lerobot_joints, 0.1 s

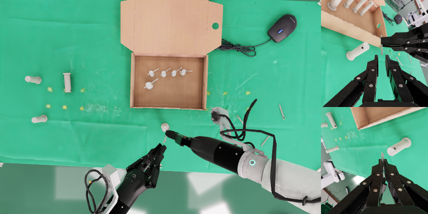R joints 61 -52 -56 76 -86 -45 115, 345 -18 107, 16 68 -72, -26 -67 -69, 3. L joints -32 57 91 -69 107 -52 -102, 300 7 106, 73 -57 -38, -16 -68 72, 13. Camera 455 -1 871, -4 1 -100, 1 -100 -1
{"right_j1.pos": 61.5, "right_j2.pos": -52.2, "right_j3.pos": -56.4, "right_j4.pos": 76.2, "right_j5.pos": -86.5, "right_j6.pos": -44.7, "right_j7.pos": 114.5, "right_grip.pos": 3, "left_j1.pos": -31.5, "left_j2.pos": 56.7, "left_j3.pos": 91.2, "left_j4.pos": -69.4, "left_j5.pos": 107.1, "left_j6.pos": -51.7, "left_j7.pos": -101.6, "left_grip.pos": 12}

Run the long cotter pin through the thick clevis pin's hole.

{"right_j1.pos": 61.5, "right_j2.pos": -52.2, "right_j3.pos": -56.4, "right_j4.pos": 76.2, "right_j5.pos": -86.4, "right_j6.pos": -44.7, "right_j7.pos": 114.5, "right_grip.pos": 0, "left_j1.pos": -32.6, "left_j2.pos": 58.2, "left_j3.pos": 91.1, "left_j4.pos": -67.9, "left_j5.pos": 106.9, "left_j6.pos": -51.0, "left_j7.pos": -102.0, "left_grip.pos": 11}
